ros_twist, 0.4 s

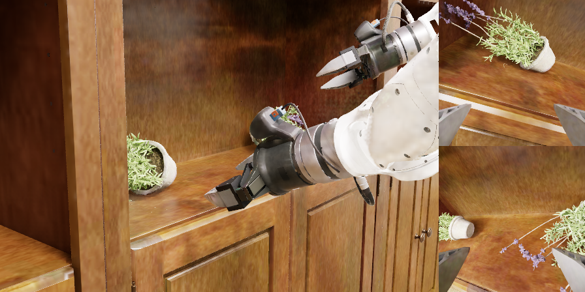R 474 -187 189, 77 49 -42, 34 -86 -37, 87. L 402 248 71, 93 -6 -37, 6 -95 30, 86. Camera -91 884 284, 61 -76 -19, -78 -63 0

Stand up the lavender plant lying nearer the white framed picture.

right_twist: {linear: {x: 0.000, y: 0.000, z: 0.000}, angular: {x: 0.00, y: 0.00, z: 0.00}}
right_gripper: {position: 0.087}
left_twist: {linear: {x: 0.103, y: -0.029, z: 0.031}, angular: {x: -0.54, y: 0.07, z: 0.42}}
left_gripper: {position: 0.086}
